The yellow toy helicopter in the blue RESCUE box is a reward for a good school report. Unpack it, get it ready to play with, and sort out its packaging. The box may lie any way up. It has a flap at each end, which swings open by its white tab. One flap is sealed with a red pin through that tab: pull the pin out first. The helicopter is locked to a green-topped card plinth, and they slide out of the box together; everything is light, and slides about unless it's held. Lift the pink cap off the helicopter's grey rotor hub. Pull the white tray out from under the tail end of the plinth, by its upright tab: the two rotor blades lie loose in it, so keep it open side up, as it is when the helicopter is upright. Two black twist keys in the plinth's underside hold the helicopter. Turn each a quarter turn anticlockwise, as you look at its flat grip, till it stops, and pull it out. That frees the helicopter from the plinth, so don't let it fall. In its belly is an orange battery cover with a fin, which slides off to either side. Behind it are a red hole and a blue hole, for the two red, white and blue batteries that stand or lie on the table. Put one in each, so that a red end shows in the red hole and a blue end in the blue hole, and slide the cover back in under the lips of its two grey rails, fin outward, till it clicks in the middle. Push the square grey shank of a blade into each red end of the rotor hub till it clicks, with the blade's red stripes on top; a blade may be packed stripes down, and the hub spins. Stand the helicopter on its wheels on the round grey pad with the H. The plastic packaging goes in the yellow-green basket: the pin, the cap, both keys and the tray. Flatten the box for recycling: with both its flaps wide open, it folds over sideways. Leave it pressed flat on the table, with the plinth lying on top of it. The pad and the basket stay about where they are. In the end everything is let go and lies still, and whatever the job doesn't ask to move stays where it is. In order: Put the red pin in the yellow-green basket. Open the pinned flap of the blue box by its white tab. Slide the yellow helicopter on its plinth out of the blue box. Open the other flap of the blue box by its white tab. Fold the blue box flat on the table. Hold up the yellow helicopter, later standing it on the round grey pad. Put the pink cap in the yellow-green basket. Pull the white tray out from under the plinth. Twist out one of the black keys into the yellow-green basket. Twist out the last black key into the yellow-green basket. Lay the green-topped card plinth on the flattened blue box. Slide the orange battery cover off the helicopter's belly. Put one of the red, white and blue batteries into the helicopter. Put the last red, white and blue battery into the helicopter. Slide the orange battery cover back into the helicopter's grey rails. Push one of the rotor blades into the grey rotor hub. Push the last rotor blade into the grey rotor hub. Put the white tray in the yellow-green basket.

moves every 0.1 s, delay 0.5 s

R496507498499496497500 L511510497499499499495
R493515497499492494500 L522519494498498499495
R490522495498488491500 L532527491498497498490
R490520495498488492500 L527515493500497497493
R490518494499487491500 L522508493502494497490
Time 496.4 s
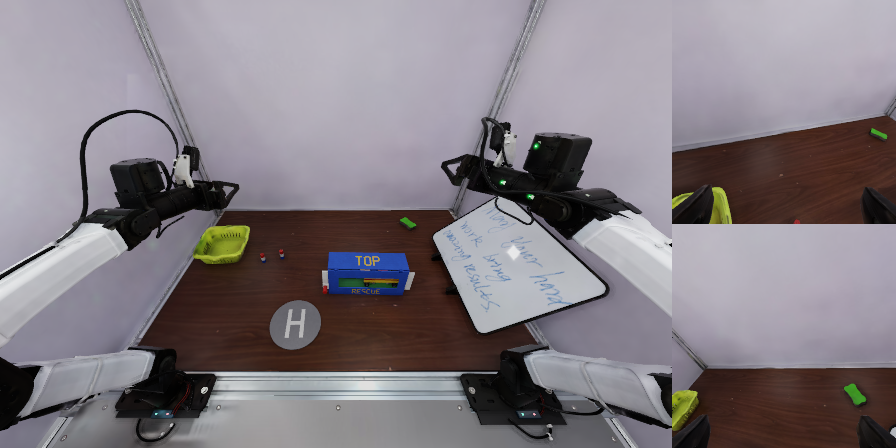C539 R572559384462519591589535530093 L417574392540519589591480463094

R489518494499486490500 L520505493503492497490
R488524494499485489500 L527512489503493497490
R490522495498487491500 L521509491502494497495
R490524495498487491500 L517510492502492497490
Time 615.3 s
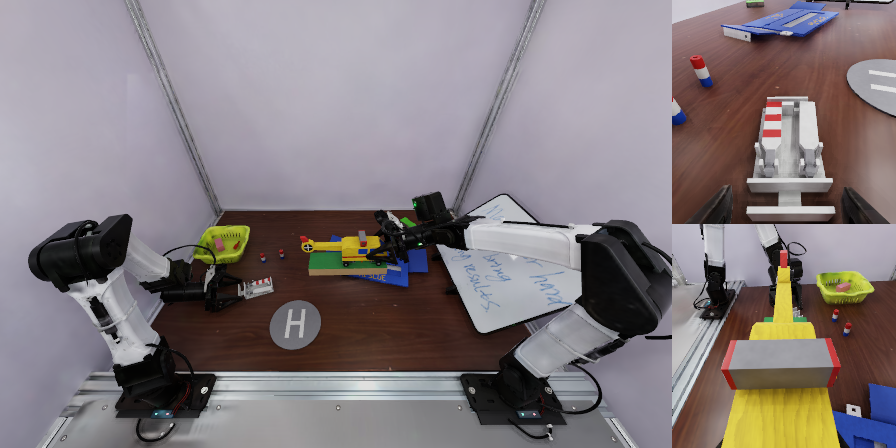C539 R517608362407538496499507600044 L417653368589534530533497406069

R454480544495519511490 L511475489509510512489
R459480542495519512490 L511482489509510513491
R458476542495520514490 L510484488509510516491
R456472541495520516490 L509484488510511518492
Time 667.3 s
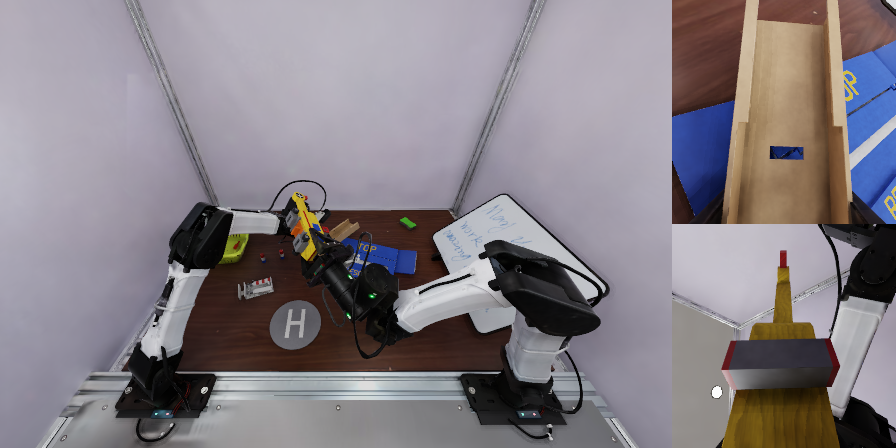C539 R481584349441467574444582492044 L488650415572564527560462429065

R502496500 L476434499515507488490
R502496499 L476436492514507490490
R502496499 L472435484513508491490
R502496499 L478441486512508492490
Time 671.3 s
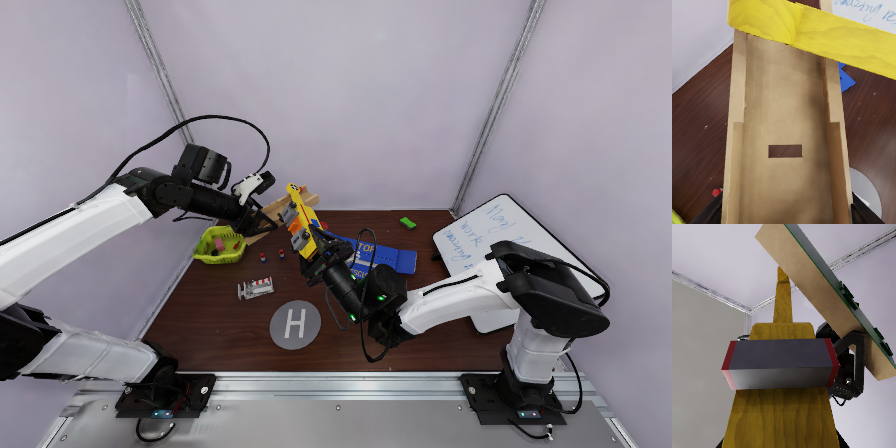C539 R481577344439459568439579493044 L452587371560565546561500421065

R501526523495508491490 L532459442509534488490
R501526523495508491490 L532459442509534488490
R501526523495508491490 L532459442509534488490
R501526523495508491490 L532459442509534488490
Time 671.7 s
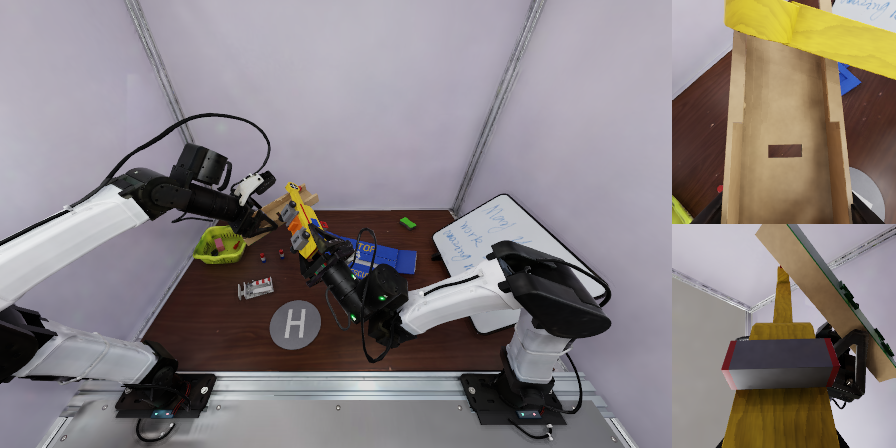C539 R481576344439458567438579493044 L452586371558565548563502422065

R501526523495508492490 L532459442509534488490
R501526523495508491490 L532459442509534488490
R501526523495508491490 L532459442509534488490
R500500500500500500490 L500500500500500500490
hold
L502499498
L503495498
R498497495 L503489499504502497490
R497497492501497501490 L503487501505502497490
R497497492501497501490 L503486501506501496490
R498497493501497501490 L503487502506501497490
R498497495 L503487502506501497490
R498497495 L502488502505501497490
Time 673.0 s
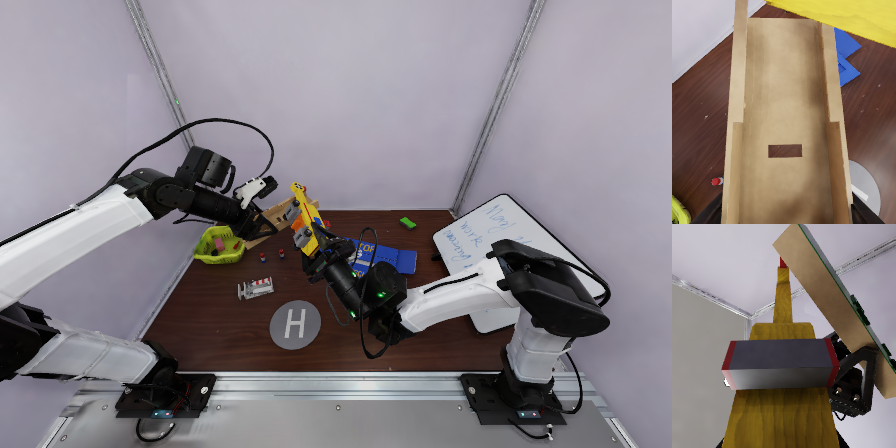C539 R482577347441460570439579494044 L452589370557569545562500422065

R499497496 L501490502504501498490
R499498497 L501492501503500498490
R499499498 L501494502503500499490
L501495502
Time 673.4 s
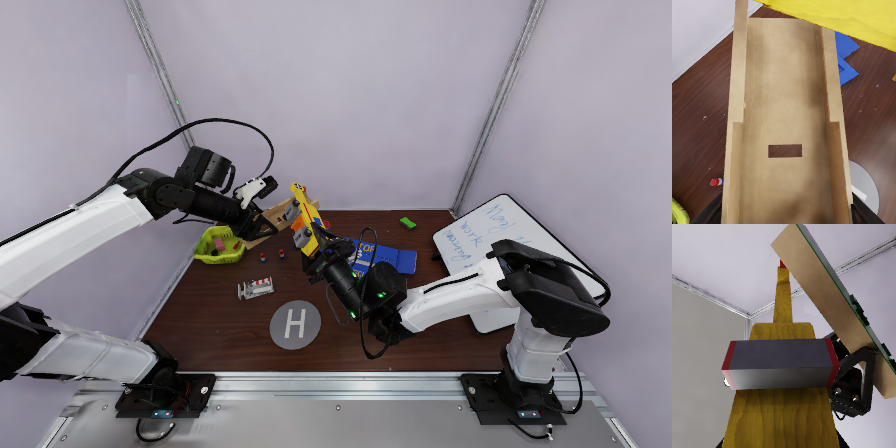C539 R482577346441460570439579494044 L452589369557569545562500422065

L501496502
L501497502
L501498501
L501498501
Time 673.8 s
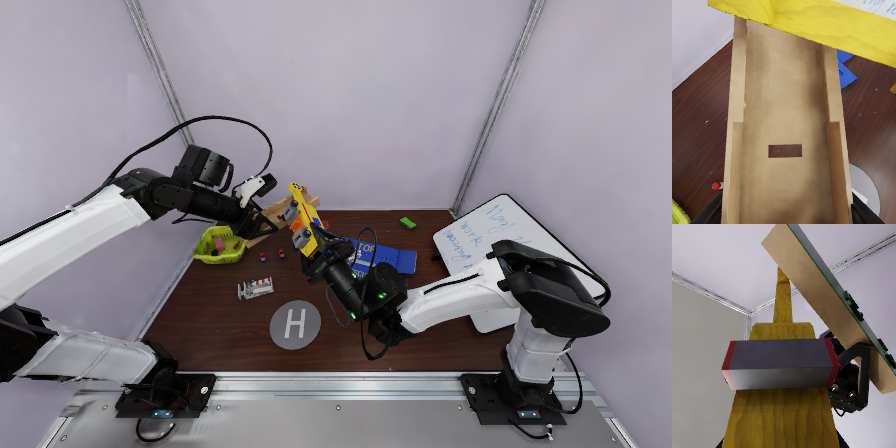C539 R481577345440459569439579494044 L452587369558567546562500421065

L500507505
R500502501 L500517508
R500503501 L500528512501500499490
R500502501 L499537515
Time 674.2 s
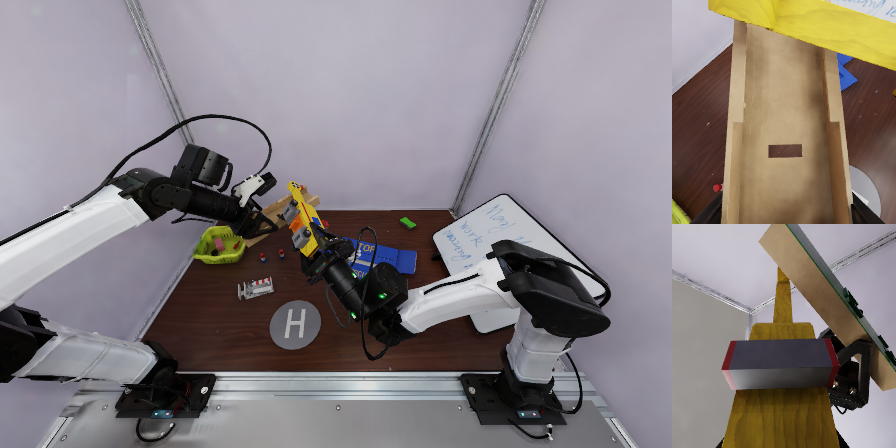C539 R481576345440458568438579494044 L452586370559566547562501421065

R504486499 L501543520499501500490
R508469498 L503543525499502499490
R511454496 L507544528499503499490
R512454497501501503490 L506539523497503500490
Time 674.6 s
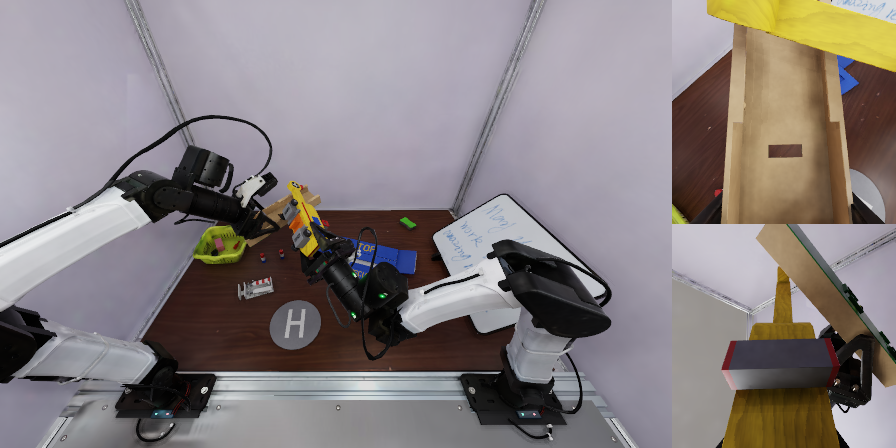C539 R481576345440458568438579493044 L453587371560564548561502421065

R508460498501501504490 L512538521495505503490
R504472500 L517536520494507505490
R500481501 L523540522493509507490
R500484501 L517531518494508507490
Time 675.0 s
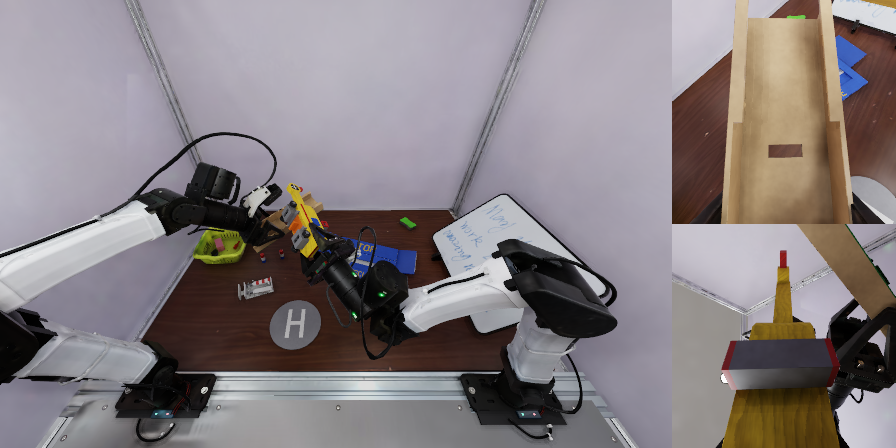C539 R481577345438461568441580493044 L454595374561562549560504420065

R502482500 L522525513494508506490
R504480500501502504490 L528522509494509507490
R504480500501502505490 L535526511493510508490
R504481501501502505490 L526529506491508508490
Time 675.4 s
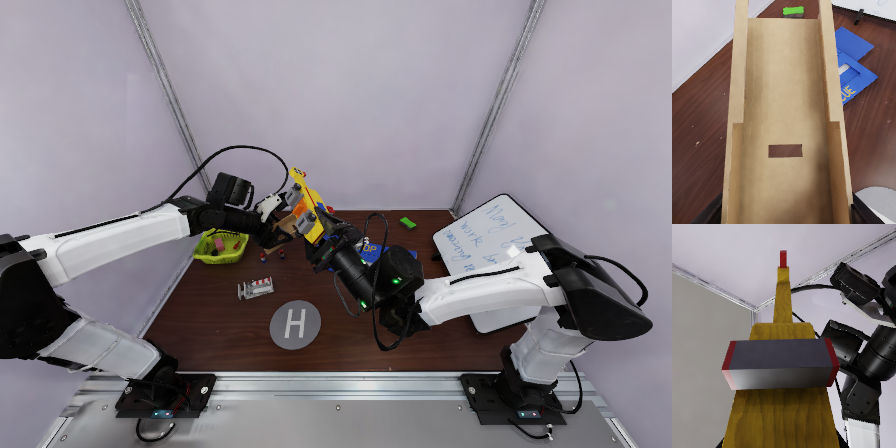C539 R484566344439459568439579493044 L459607383563564545556504417065

R504481501501502505490 L522536503489506509490
R504483502501502504490 L521536501488504509490
R504489502501502502490 L529536504489505509490
R503495501 L523533501490504508490
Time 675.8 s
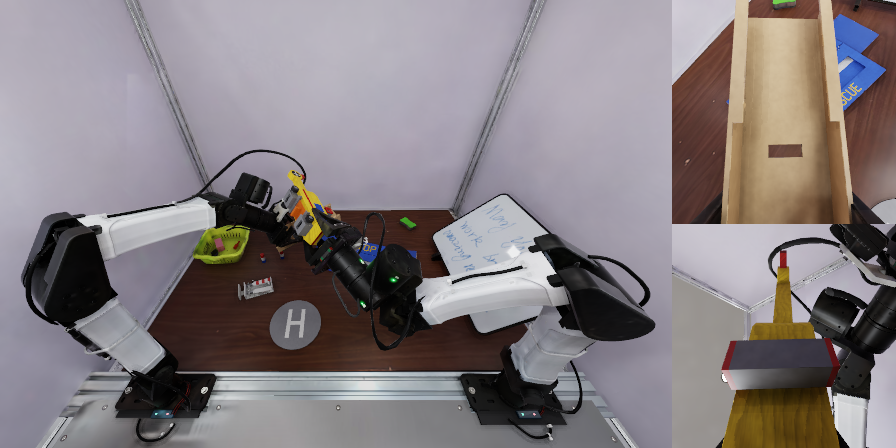C539 R484567344437462568442581492044 L467612390563567540549506413065

R502499501 L520537501489502509490
L519537501490501509490
L526537506490501508490
L519536503491500508490
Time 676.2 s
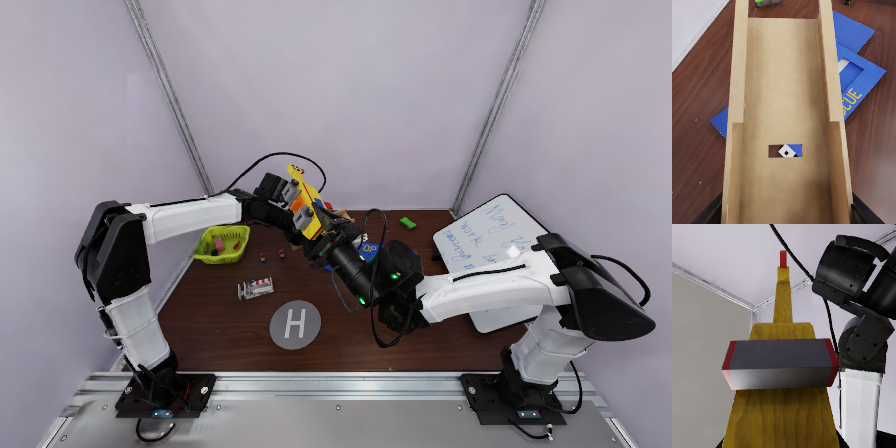C539 R484563343439459568439579493044 L478617394563570533542505409065

L518539502490499508490
L518539503490497508490
L525538507491497507490
L518536504490496507490
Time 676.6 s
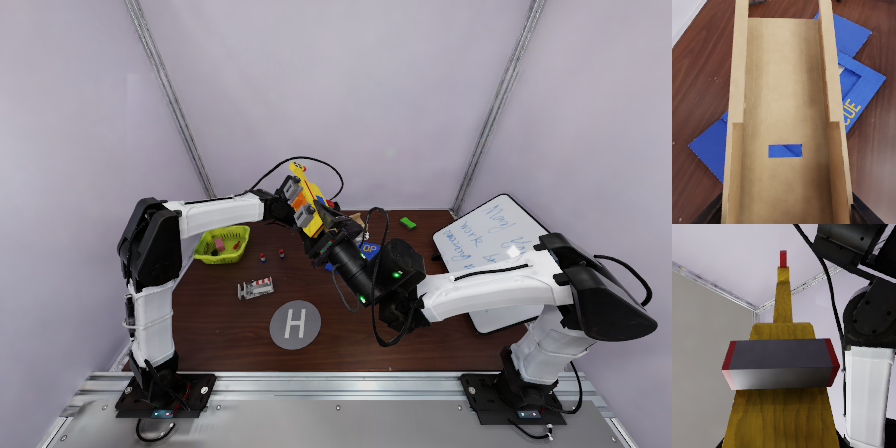C539 R484562344440459569439579494044 L489622397564572528537504407065

L516542501489496507490
L514543502489495507490
L517542506490495506490
L510538502491496507490
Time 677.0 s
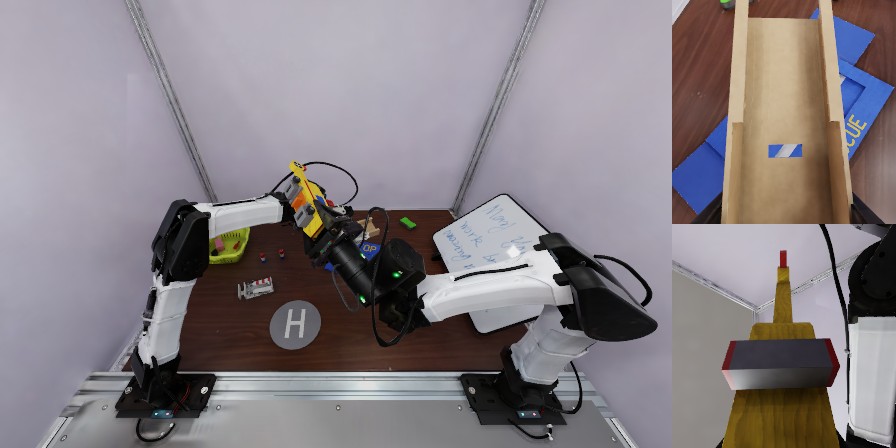C539 R484562344440459569439579494044 L499628400564573525533504406065

L501541497490496508490
L494540495491495508490
L493539497492495507490
L493536498492495506490
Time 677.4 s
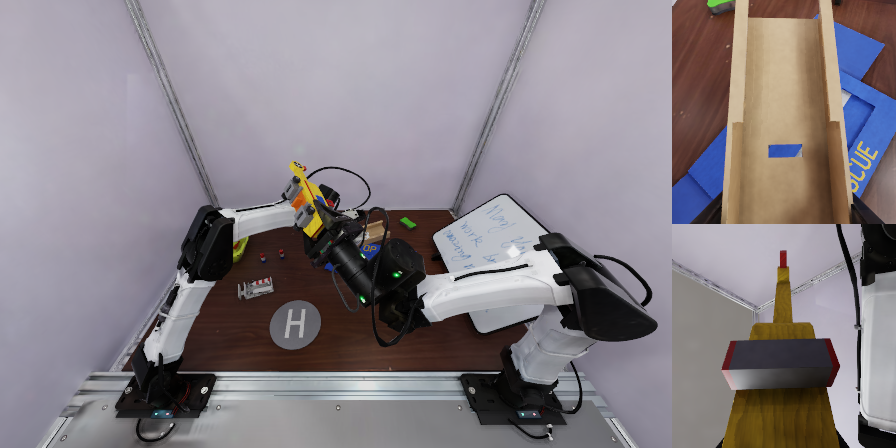C539 R484562344440459569439579494044 L508633402564573524532503405065

L493537498493496506490
L492537497493496506490
L491536497493496506490
L490537496492496506490
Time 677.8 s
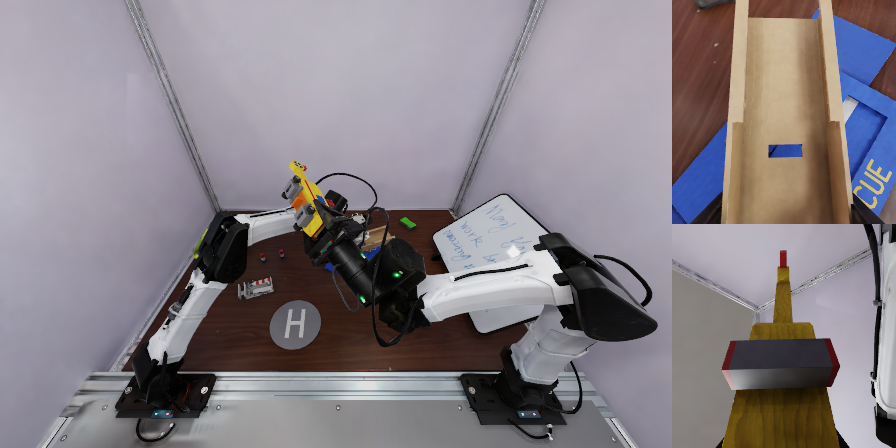C539 R485562344440459569439579494044 L514640403564574523532501405065

L489537495492496507490
L489538494492496507490
L488539494492496507490
L489538494492496507490
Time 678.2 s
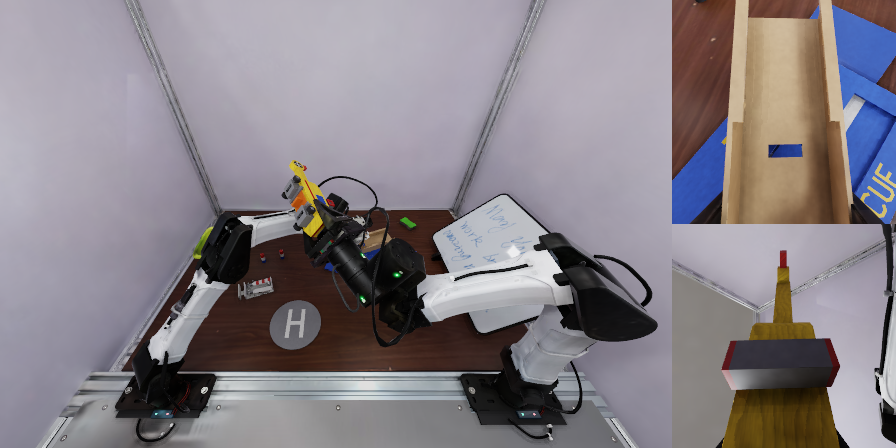C539 R485562344440458569439579494044 L514642404564574523532501405065

L489536494492496507490
L489533495492496506490
L489531494492496507490
L488531494492496507490
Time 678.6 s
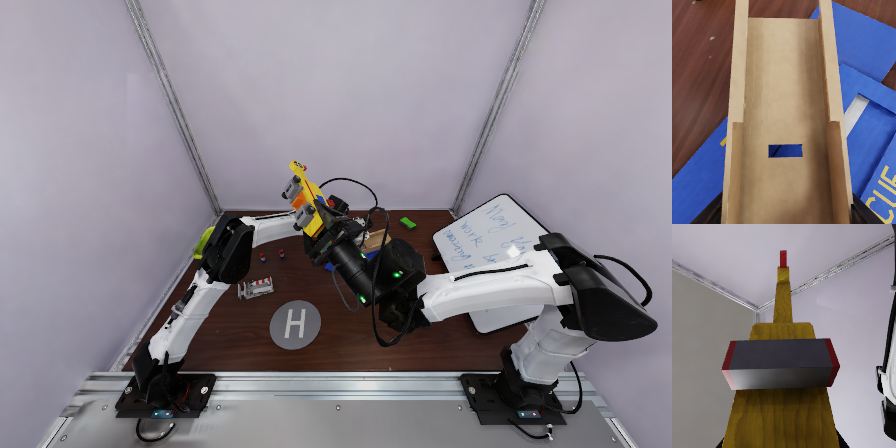C539 R485562344440458569439579494044 L515644404564573523532502405065

L488530494492496507490
L488530494492496507490
L489529494492496506490
L490523494493497506490
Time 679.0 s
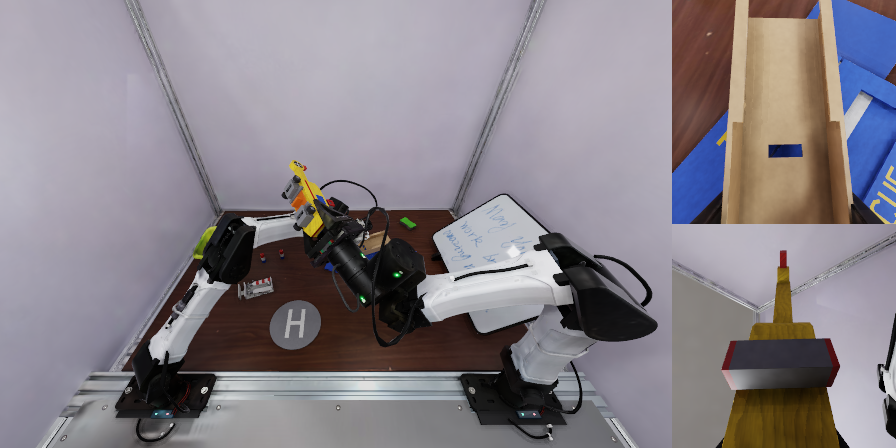C539 R485562344440458569439579494044 L515646404564573523532502405065

L492513495495498504490
L496502498
L497499499
L497499499
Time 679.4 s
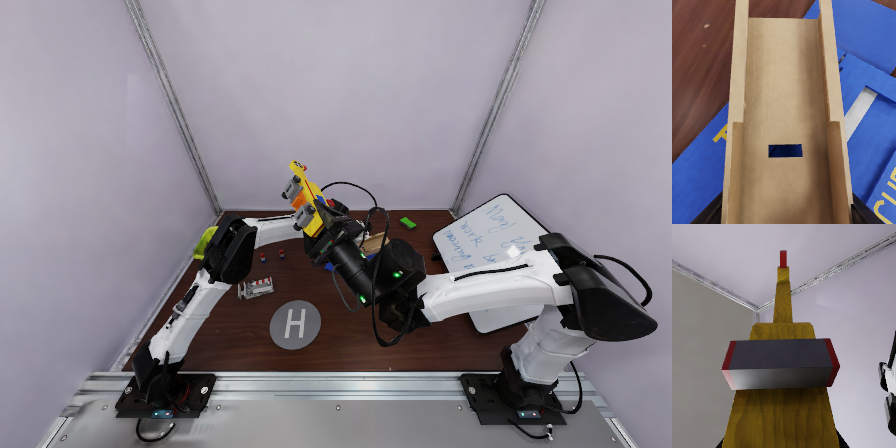C539 R485562344440458569439579494044 L514648404563574523533501406065

L497499499
L497498499
L497498499
L497498499
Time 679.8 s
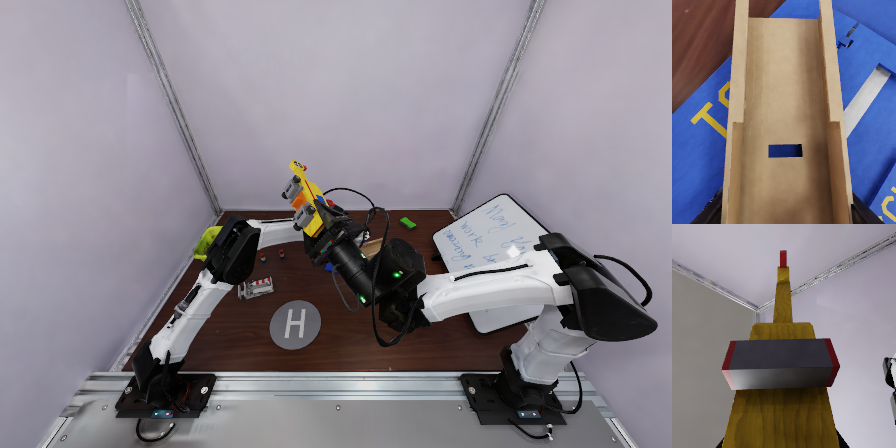C539 R485562344440458569439579494044 L512654403559578520536497407065

L498498499
L498498500
L499498500
L499498501
L499498501
L499498501
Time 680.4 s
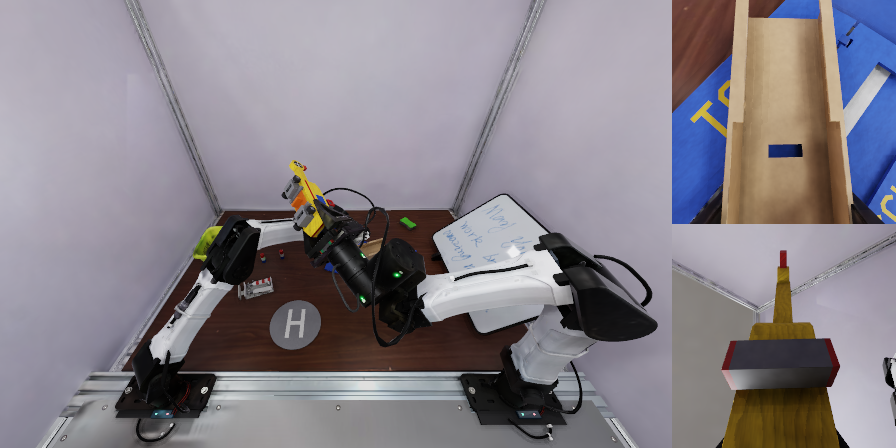C539 R485562344440458569439579494044 L512654403559578520536497407065

L500498501
L500498501
hold
hold
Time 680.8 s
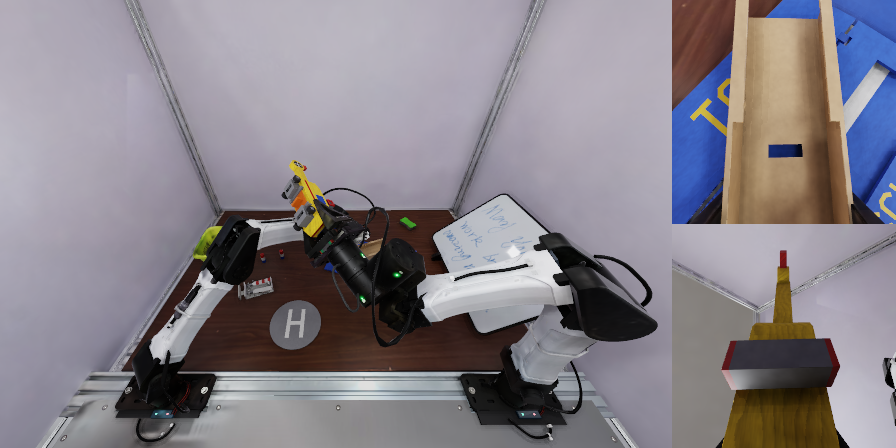C539 R485562344440458569439579494044 L512654403559579520536496407064

hold
L500499500501500500527
L500499500501500500527
L501498501501500499523
L504494504503501497500
L504494504503501497500
L505494503502501497500
L505494503502500497500
L505484503502500497500
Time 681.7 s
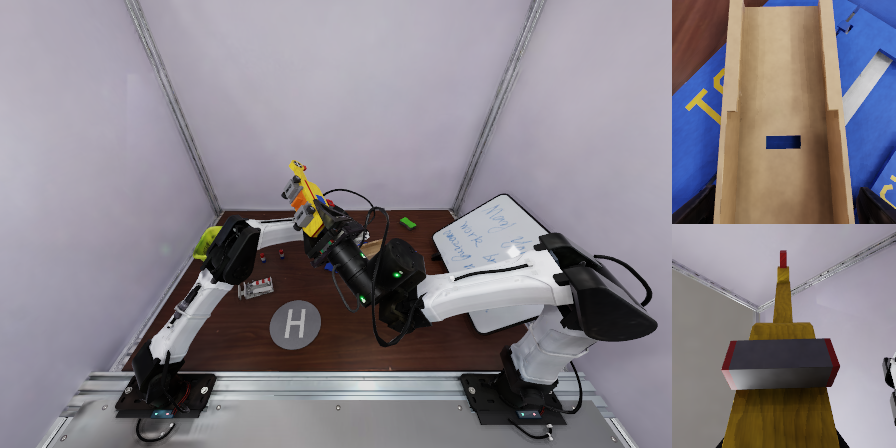C539 R485562344440458568439579494044 L511655402557580518536496407089

L504473503502500497500
L504463503
L503453503
L504445502502500497500
L503444501
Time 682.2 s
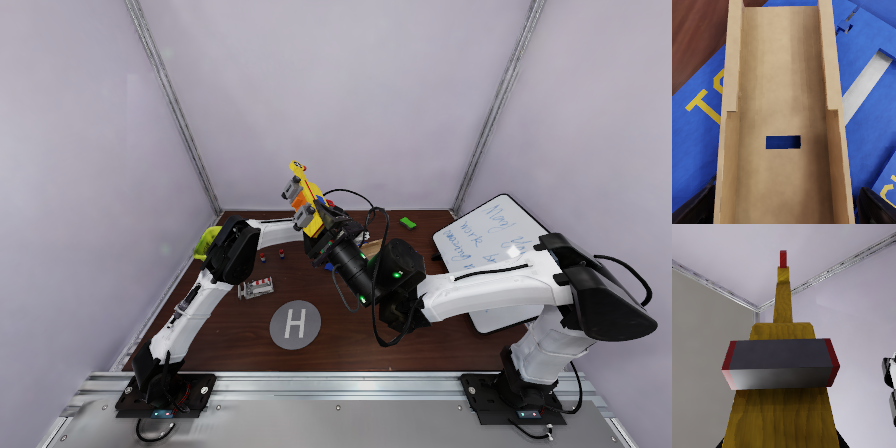C539 R485562344440459568439579494044 L511655402557580519536496407090

L501447499
L499452498
L497468496
L497481496
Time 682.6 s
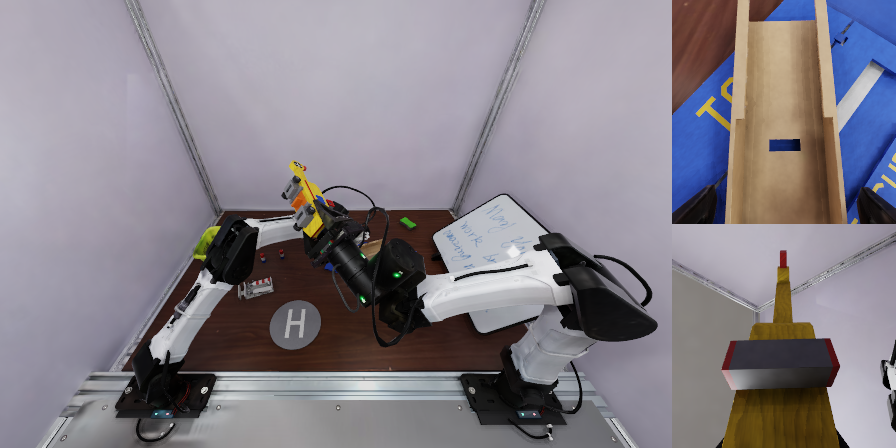C539 R485562344440459568439579494044 L511652402557580519536496407090

L496495495497500502500
L497497496
L500495498
L501494499
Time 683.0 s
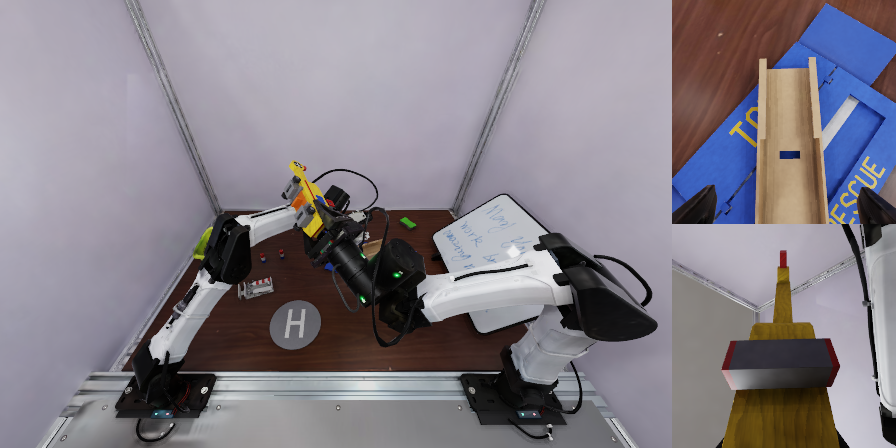C539 R485562344440459568439579494044 L513636404560577522536498407090

L501495501
hold
L500503499
L501505499
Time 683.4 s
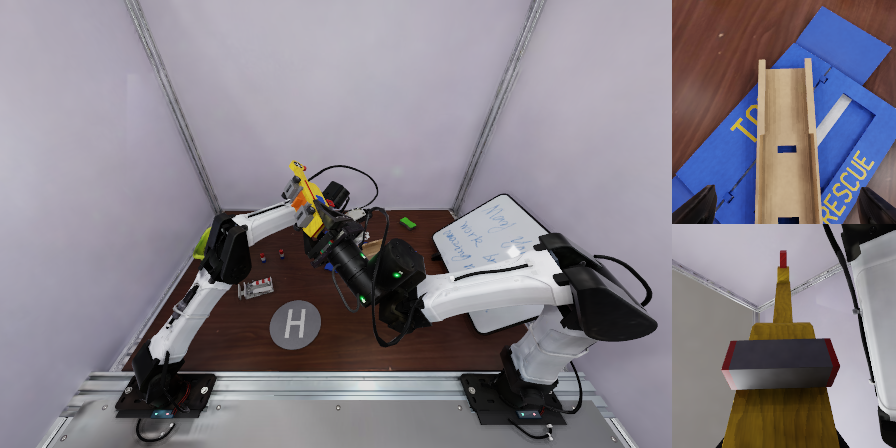C539 R485562344440459568439579494044 L512634403558579520536497407090

L500506499
L500506500
L500505500
L487501498498501498487
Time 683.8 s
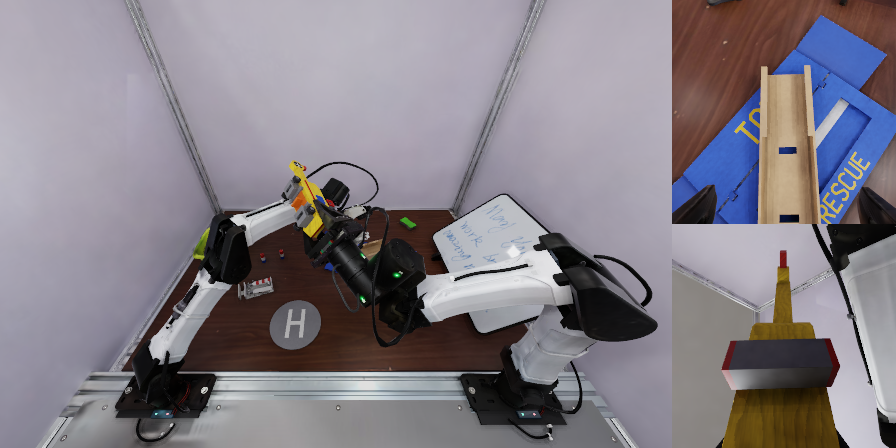C539 R485562344440459568439579494044 L512631403559578521536498407090

L473496496497502496487
L461490493496503494490
L457467498500503490484
L461450501504504485485
L465448498505505485490
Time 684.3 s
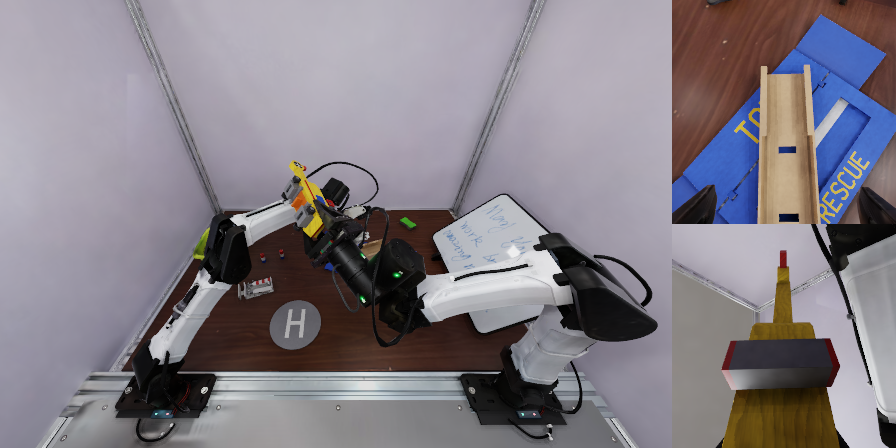C539 R485562344440459568439579494044 L512631403559578521536498407088

L467457493504506486485
L466465490503507488485
L465470487502507489489
L476475489502506491500
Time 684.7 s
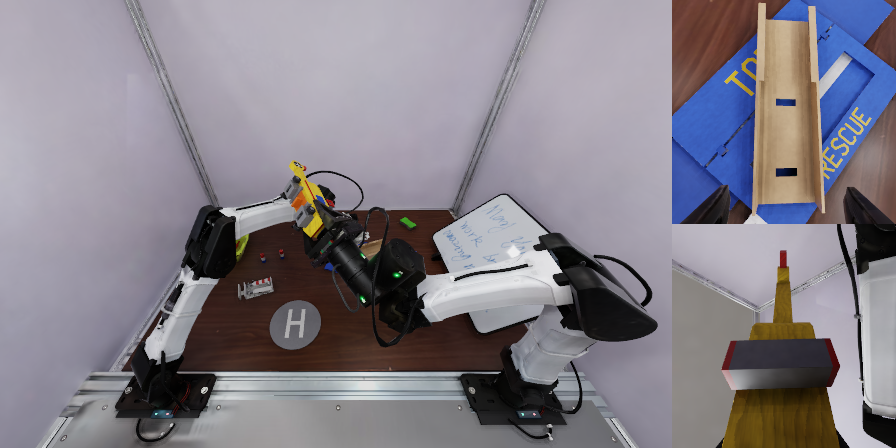C539 R485562344440459568439579494044 L498637400557581513538488408068

L476472488503506491485
L474471485503506492485
L467471480502507492490
L472473483502506493500
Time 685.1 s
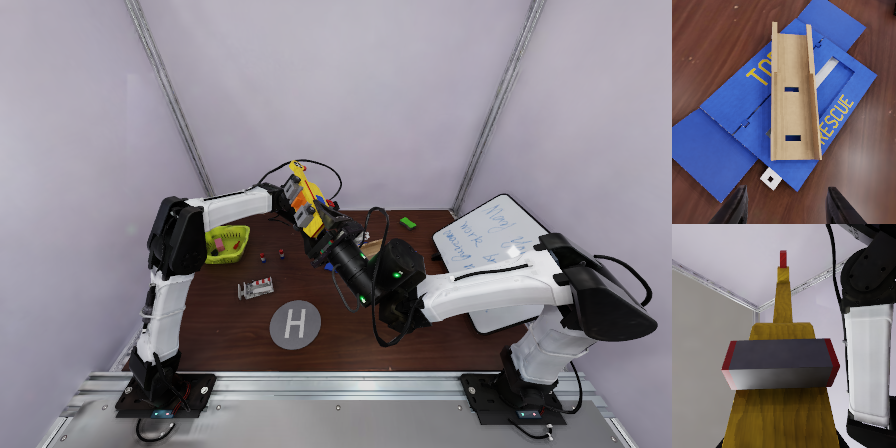C539 R485562344440459568439579494044 L486627400565575512535484408049

L471472481502505494485
L472474475501506495485
L469475469500506495490
L476478473500506495500
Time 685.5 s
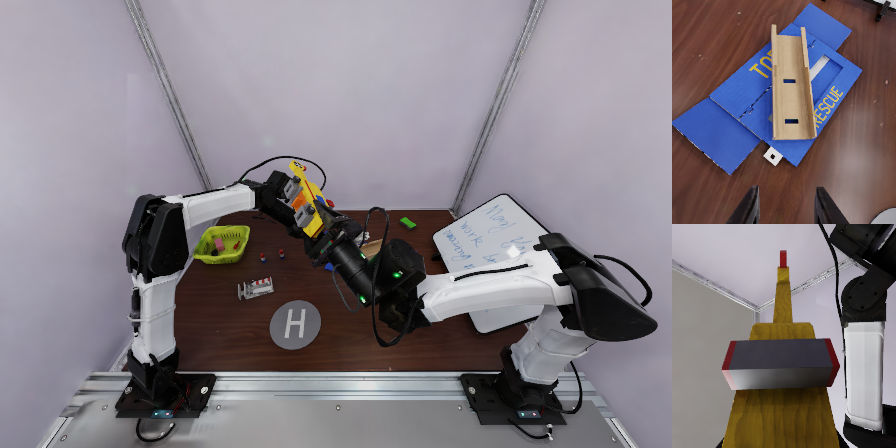C539 R485562344440459568439579494044 L477622398570571511533482407035

L476475472501505496500
L478474469502505496500
L476473463502505497500
L481477467501505497500
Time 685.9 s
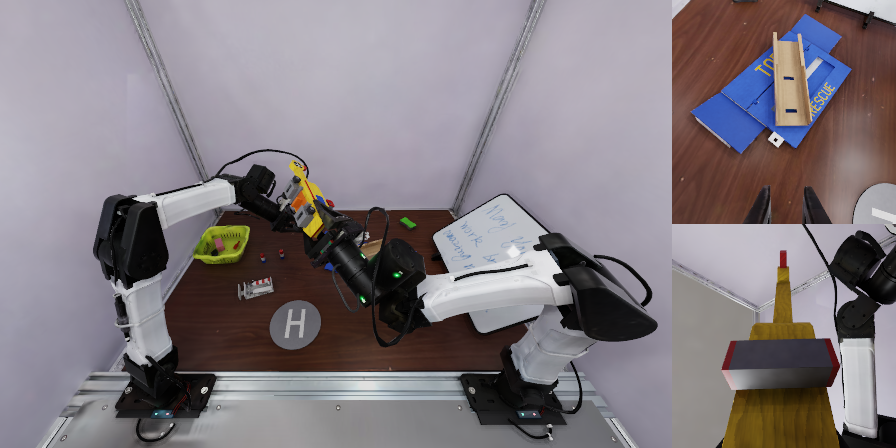C539 R485562344440459568439579494044 L467614396573567512531483407021

R500502501 L484474466503504497500
R500504501 L488475464503504498500
R499507501 L489474459503503498500
R499506501499500500490 L491477466502503498500
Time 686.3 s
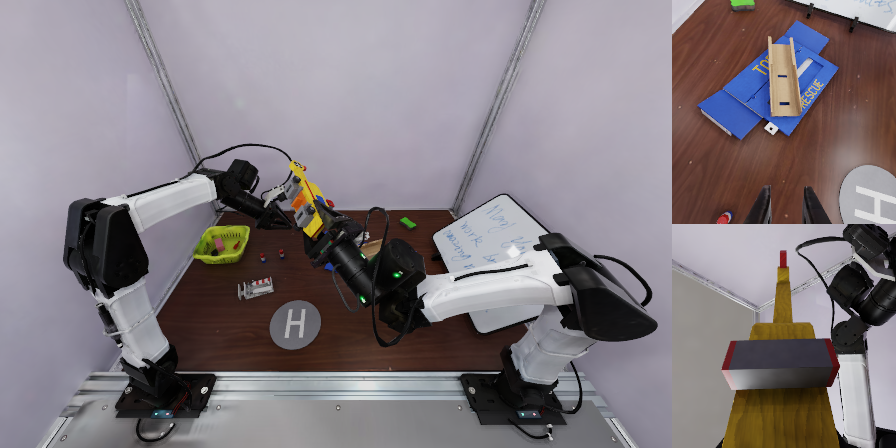C539 R485562344440459568439579494044 L460608392575565513530484406021

R498508501499501500490 L496477464503502499500
R498511502 L500480463503501500500
R498515503498502500490 L502479459504500500500
R500514504 L502483466
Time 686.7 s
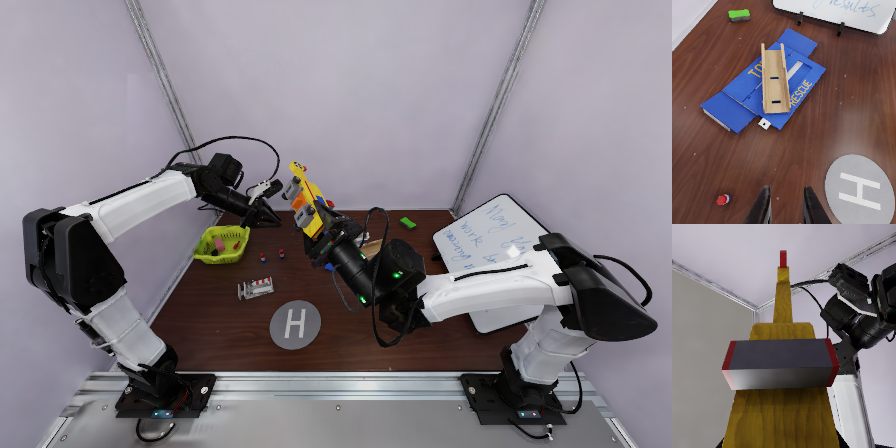C539 R484562344440459568439579494044 L454598383576563515528488405021

R500514504498503500490 L506483467503498501500
R502513505498503501490 L509486469502496502500
R502515506498504501490 L513486466502495502500
R503514506498504501490 L509488473502495501500
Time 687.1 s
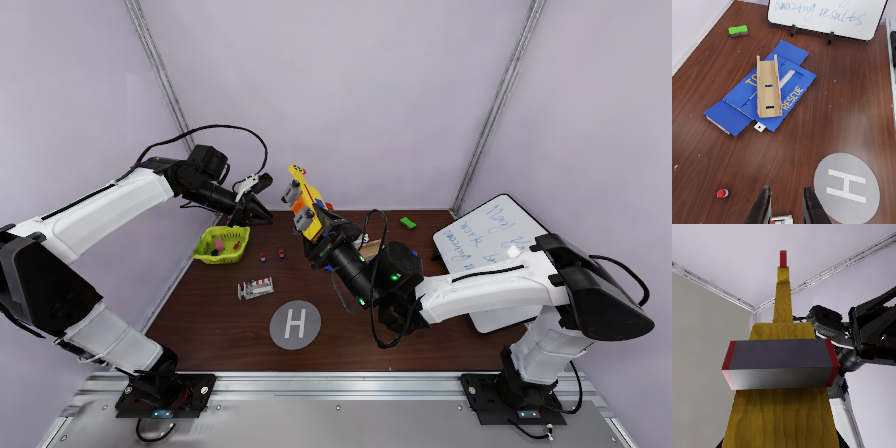C539 R484564344439460569440580494044 L452589375577561518527494404020

R503515507497505501490 L509486476503493500500
R503515507497505501490 L512487479504491500500
R504515507497505501490 L519485476505491500500
R504513507497505501490 L514487484505492500500
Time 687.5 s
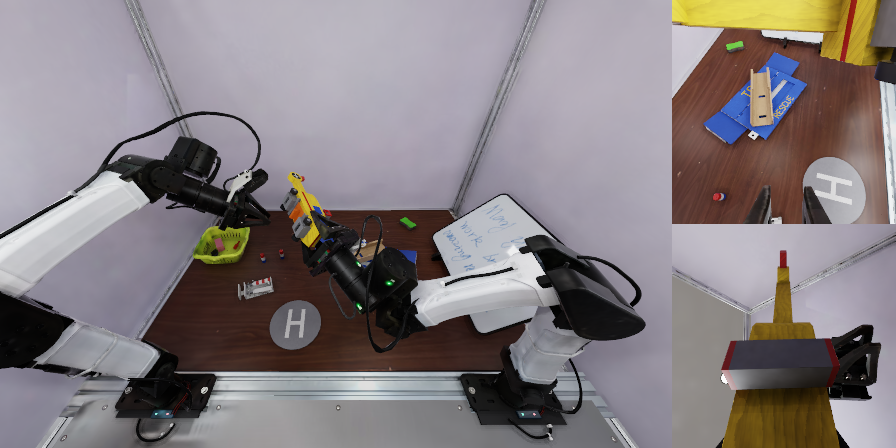C539 R483569344438462569442581493044 L455581364578559521526500403020

R503517507497505501490 L514489492505490499500
R503519508497505501490 L515491499505490499500
R503518507497505502490 L516492499505492498500
R504513506498505502490 L515495505504493497500
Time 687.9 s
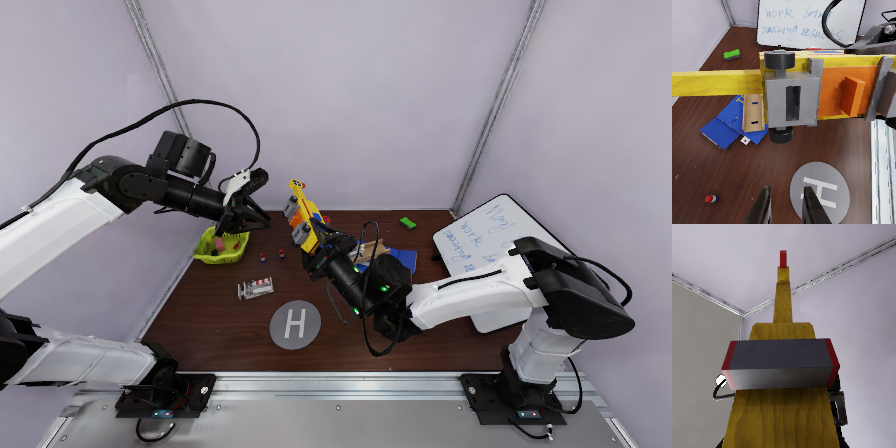C539 R482574345439464570444582493044 L459575353578558525527504404020

R505504505498504503490 L512498513503493497500
R507497504499504504490 L512502514503494497500
R507496504499504504490 L512504511502496498500
R507497504499503503490 L512507510502497499500
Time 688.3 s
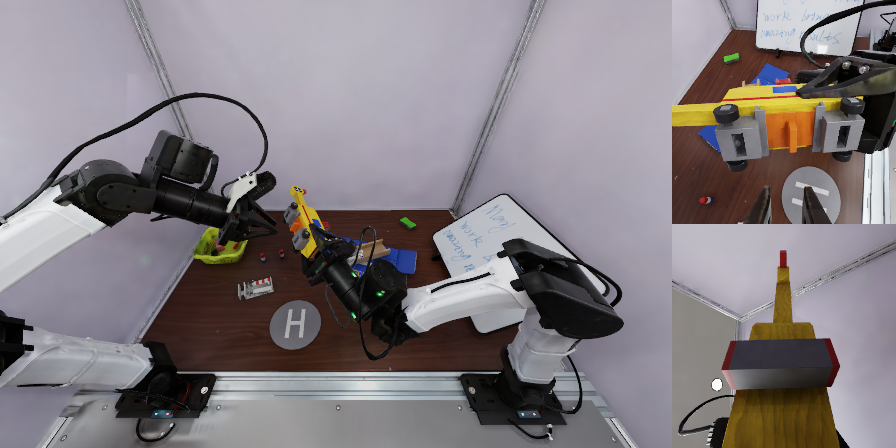C539 R481578345439465571445583493044 L463573347576558528530507405020

R506498504499503503490 L512506509502497499500
R505499503499503502490 L513507509
R504499502 L513508509
R502500502 L513508510
